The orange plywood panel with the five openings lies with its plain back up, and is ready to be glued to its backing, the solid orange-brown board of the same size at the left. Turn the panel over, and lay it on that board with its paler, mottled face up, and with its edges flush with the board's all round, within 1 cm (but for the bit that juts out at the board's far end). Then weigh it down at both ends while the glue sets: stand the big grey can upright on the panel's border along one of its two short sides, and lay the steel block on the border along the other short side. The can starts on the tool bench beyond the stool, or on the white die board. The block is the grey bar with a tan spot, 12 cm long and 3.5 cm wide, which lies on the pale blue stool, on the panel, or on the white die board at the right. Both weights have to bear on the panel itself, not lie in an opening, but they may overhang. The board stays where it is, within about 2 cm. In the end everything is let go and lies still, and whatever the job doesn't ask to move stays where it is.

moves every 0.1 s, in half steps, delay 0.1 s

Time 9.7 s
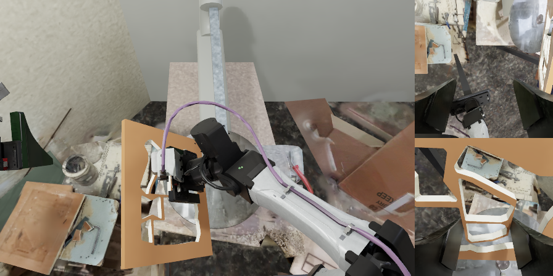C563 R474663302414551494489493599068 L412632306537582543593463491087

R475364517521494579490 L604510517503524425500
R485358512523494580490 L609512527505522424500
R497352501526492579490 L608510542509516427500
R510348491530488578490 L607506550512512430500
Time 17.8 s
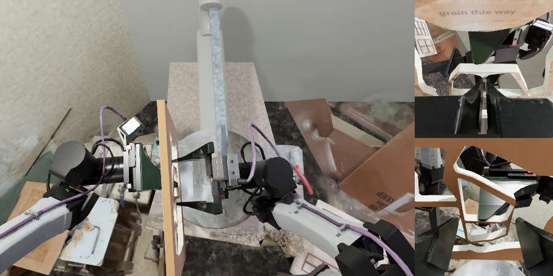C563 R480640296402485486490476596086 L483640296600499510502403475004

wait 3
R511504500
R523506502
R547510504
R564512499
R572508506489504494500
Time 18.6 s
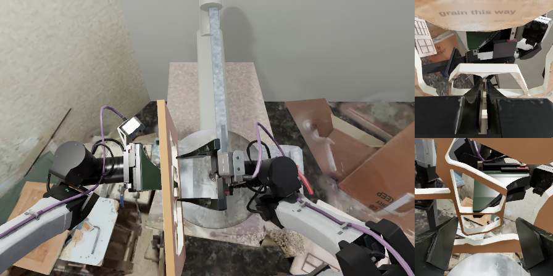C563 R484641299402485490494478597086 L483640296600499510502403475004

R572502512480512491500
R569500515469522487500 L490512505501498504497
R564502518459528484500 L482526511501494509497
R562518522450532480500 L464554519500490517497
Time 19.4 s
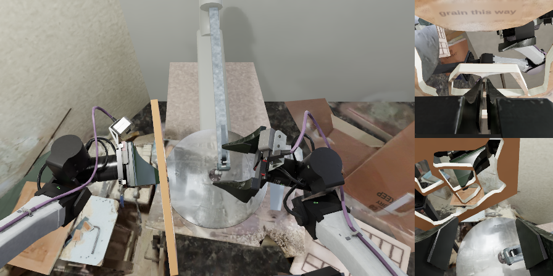C563 R506642308403499525525507597086 L475650303598510520514404476004

R576516524455550476500 L400640508494486542497
R581518516455550476500 L399644499491488544497
R583522506454548475500 L398650494489490545497
R585520498455548476500 L396652489486494546497
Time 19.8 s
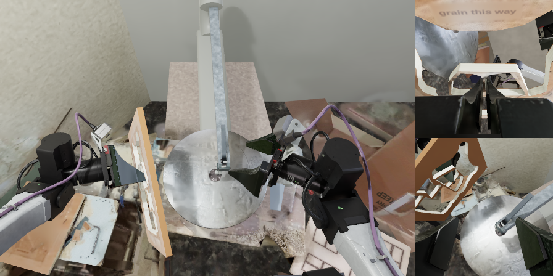C563 R518643313414516549551522583086 L460667309590529532537409480004

R586516492456546474500 L395646487487496544497
R589514482456546474500 L393630486487500544497
R591510477458546475500 L392616488489504543497
R593508471459544473500 L390606487490510541497
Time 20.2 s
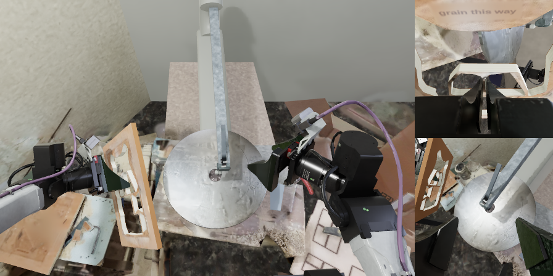C563 R532645315433538564574530560086 L442689311576553537560420490004

R593506465459544473500 L388604480487512538497
R594502461459544473500 L385602471483514536497
R595506459457544472500 L385598464479516535497
R595510457454542473500 L385594460478518533497
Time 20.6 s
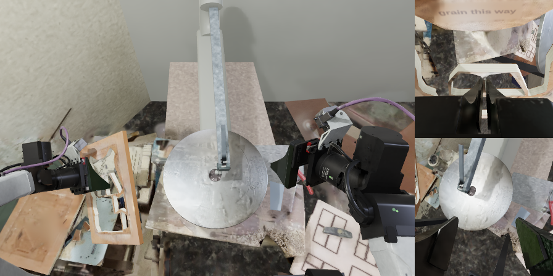C563 R547645312457558569590528533086 L422705314561570537577437492004

R596508455454542473500 L386590456477518530497
R596502451454542473500 L384588449475520529497
R594498448454542473500 L386586443474520527497
R588496448458538475500 L388584440472520526497
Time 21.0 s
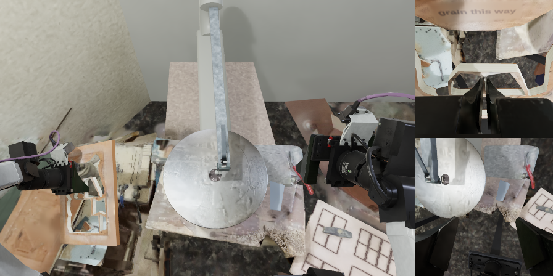C563 R562645308482577561598519505086 L400719316545584532589455493004

R580496447461536478500 L388584438471520524497
R564496450466528482500 L390582434467522522497
R551494456471524486500 L390582434467522520497
R535494466478516490500 L392580433467522520497
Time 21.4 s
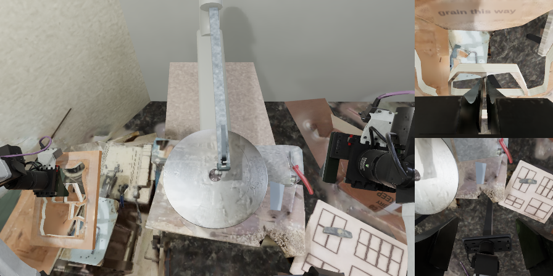C563 R575645303502588548599506485086 L377732315529592525596473491004

R522494474483512494500 L393578429466522520497
R511492481490508499500 L394578427466522520497
R503492486496504501500 L395578425464522519497
R499492491 L406574425464522517497
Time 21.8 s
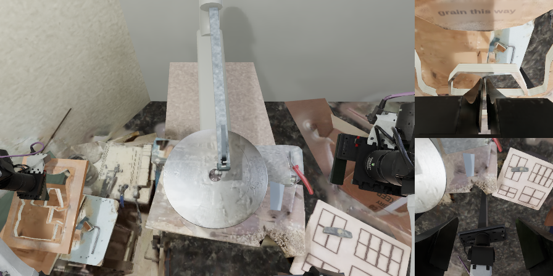C563 R579645300508591541598501479086 L355744314512598518599490488004

R498492493 L416568426466520513497
R496492494 L438556428467520510497
R496492494 L452548430470518507497
R495492496 L478538435472516501497
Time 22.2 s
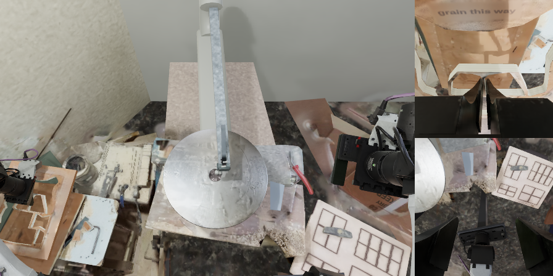C563 R579645299509591540598500479086 L338752311500599512599502483004

R496494499 L491532442473512497497
R496496499 L506526447477510492497
L515522450480508491497
L523520447479508488497
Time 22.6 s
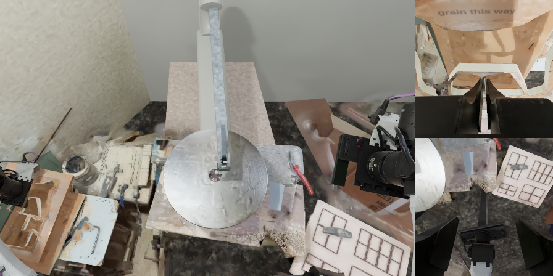C563 R579644299509591540598500478086 L333755310495599509598507480004

L525520447479506486497
L525520447481506487497
L525520447481506487497
L526518450481504487497
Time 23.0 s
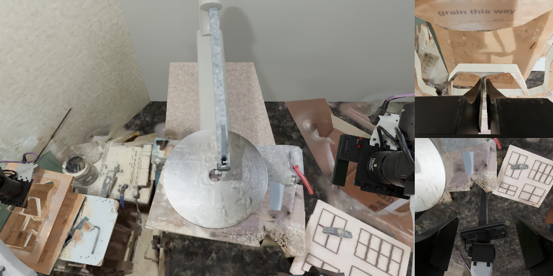C563 R579644299508591540598501478086 L333755310495600508598507479004

L526512456483504488497
L523506470486502491497
L517500483492502493497
L510498491
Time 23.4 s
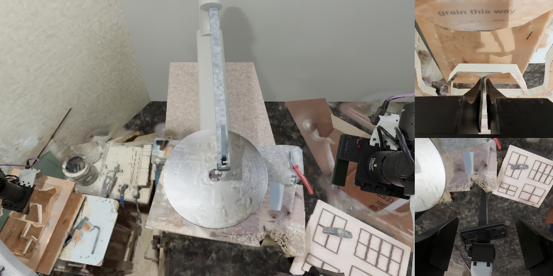C563 R579644299508591540598501478086 L335757305499600502597501477004

L506498496
L504498499
hold
hold
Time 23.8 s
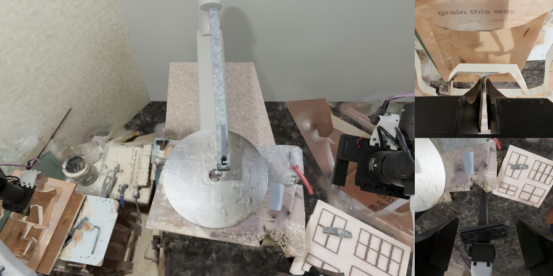C563 R579644299508591540598501478086 L335757304500600500597500477004

hold
L498512499
L494524498
L489550496
L480570495
L473580499
